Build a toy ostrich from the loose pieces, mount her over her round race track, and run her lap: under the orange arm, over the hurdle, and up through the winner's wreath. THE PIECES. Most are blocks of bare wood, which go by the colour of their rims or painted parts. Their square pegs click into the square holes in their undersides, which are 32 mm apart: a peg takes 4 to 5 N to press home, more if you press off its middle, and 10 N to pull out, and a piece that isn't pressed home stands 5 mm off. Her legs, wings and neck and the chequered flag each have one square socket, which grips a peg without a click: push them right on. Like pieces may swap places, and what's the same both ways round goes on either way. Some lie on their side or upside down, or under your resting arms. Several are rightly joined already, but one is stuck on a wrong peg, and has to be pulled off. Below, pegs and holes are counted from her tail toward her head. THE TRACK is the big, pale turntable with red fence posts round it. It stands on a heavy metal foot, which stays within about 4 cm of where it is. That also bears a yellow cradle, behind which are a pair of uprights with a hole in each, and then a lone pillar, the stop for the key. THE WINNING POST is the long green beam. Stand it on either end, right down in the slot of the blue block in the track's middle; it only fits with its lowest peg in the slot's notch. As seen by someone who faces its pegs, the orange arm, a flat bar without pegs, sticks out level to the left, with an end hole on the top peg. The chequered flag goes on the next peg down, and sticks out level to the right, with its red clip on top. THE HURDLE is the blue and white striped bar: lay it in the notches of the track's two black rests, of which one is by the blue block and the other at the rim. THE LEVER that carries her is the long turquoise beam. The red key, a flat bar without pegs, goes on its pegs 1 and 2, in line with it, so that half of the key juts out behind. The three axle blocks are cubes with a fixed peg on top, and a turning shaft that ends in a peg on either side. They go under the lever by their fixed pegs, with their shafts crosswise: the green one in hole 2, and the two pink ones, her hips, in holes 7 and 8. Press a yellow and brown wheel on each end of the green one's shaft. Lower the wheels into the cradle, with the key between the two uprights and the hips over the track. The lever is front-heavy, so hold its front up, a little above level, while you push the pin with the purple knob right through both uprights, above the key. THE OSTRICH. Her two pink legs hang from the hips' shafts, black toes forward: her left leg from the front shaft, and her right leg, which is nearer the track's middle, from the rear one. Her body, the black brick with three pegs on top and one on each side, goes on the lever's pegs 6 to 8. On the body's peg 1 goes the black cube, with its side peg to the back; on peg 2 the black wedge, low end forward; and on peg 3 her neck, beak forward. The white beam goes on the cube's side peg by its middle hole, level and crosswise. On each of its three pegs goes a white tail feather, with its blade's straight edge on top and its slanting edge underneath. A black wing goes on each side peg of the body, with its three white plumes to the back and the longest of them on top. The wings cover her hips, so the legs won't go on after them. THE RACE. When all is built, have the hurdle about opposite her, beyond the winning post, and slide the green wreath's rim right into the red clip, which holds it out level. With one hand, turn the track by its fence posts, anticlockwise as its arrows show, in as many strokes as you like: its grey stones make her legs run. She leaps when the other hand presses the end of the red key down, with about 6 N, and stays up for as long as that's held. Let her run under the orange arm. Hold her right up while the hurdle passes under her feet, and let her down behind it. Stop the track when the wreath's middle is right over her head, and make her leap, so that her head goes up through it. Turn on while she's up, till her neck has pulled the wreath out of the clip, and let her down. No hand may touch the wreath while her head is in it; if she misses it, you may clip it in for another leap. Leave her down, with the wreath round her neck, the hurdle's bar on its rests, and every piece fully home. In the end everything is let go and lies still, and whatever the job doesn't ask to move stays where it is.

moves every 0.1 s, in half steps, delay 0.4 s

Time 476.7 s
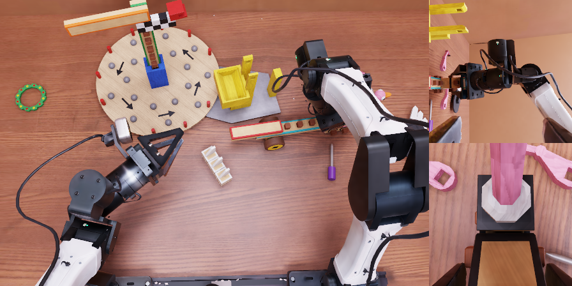C571 R579700342548587507519497402051 L490658314576500565505400494054

R500496500502500499469 L501518502
R498496501 L501518502
R500496500 L503518501
R500496500 L501518502
R499496503 L501518502
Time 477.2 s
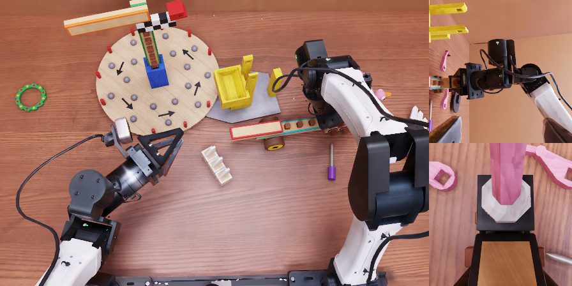C571 R579700342548587507519497402031 L490658314576500565505400494054

R498496501 L503518501
R500496500 L503518501
R500496500 L501518502
R500496500 L501518502
R500496500 L503518501
R500496500 L501518502
R500496500 L501518502
L503518501
L503518501
R498466505504500500490 L501518502496502501490
R497436510509498501490 L501518502494502502490
R494412519514498503490 L503518501494502502494
R472394523517484506490 L503518501
R451384518519470510490 L501518502
R453402511514468510490 L501518502
R441426501507460512490 L503518501
R435446492499452513490 L503518501
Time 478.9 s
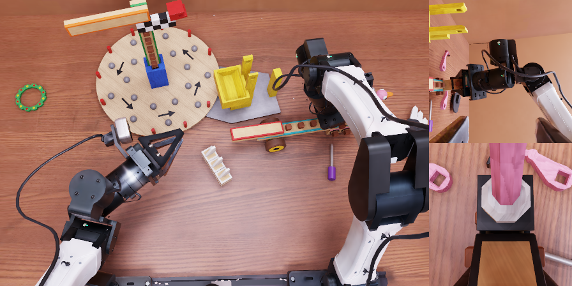C571 R579695342549587506519496402031 L490658314576500565505400493044

R427448487497446516490 L501518502
R423448482497440516490 L501518502
R423448482499440515490 L521520494494504502500
R421450483499438513490 L542520486494504502500
R424452486500440513490 L565526484493502503500
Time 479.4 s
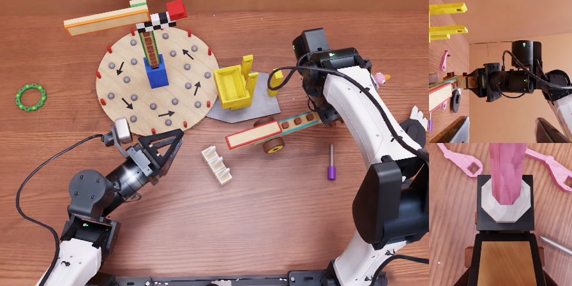C571 R571684341543588518541499409031 L490658314576500565505400493044

R427454487501442515490 L573532490491496504500
R440460488502454512490 L556532502491492505500
R436460488504452511490 L548520514495488504500
R430458486504448511490 L552502519501486502500
R423452482505442513490 L544494526502488499500
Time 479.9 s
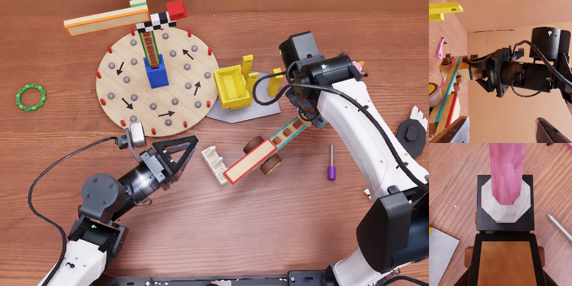C571 R560678338531591528570498428031 L501659309580501559505400494044

R421448483505438513490 L528486534504486499500
R420446481507438512490 L512488532504488499500
R418448482509436512490 L508490521504492499500
R417444484511436511490 L508492516
R418442482511436511490 L509494514
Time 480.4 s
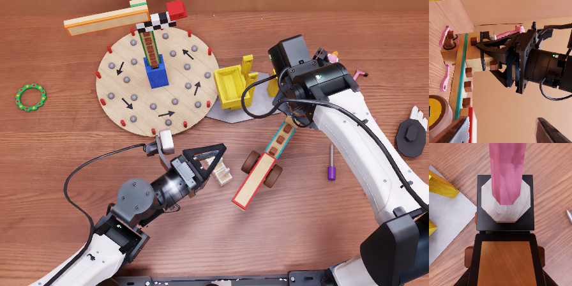C571 R550673336520591536587500452031 L510662309578504562507400497044

R418440482511436511490 L511494511
R417434484515436511490 L511494511
R413426486518434514490 L510494509
R411418486520434514490 L510494509
R413416484520434514490 L510494509
